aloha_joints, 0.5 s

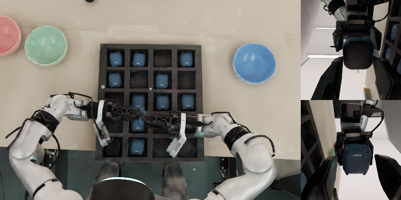R joints -77 -65 93 5 -37 -42 -51, 239 -17 138, 3 100 -1, 3 1 100, 48. L joints -65 57 -65 21 49 -60 42, 254 5 138, -3 -100 0, 0 0 -100, 38. Camera 102 -36 987, 22 1 -97, 6 -100 0
[-1.139, 0.994, -1.131, 0.360, 0.857, -1.054, 0.735, 0.46, -1.347, -1.133, 1.624, 0.093, -0.637, -0.727, -0.893, 0.58]

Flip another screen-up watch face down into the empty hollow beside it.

[-1.138, 0.995, -1.131, 0.360, 0.857, -1.054, 0.736, 0.31, -1.350, -1.133, 1.624, 0.093, -0.635, -0.730, -0.890, 0.31]
